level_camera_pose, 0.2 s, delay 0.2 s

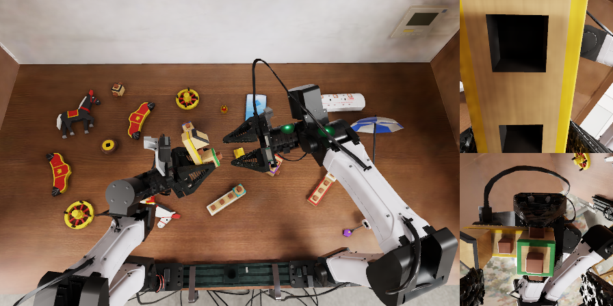R 14 562 245, -96 23 -16, 28 85 -45, 62. L -41 572 228, 92 -19 34, 20 -51 -84, 53. Camera 860, 1 92 39, 100 -1 0
R503640311404523484528585455062 L490643307592481534520449416053

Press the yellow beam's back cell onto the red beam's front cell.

R500641310404523482529585456062 L490643307592481534520449416012
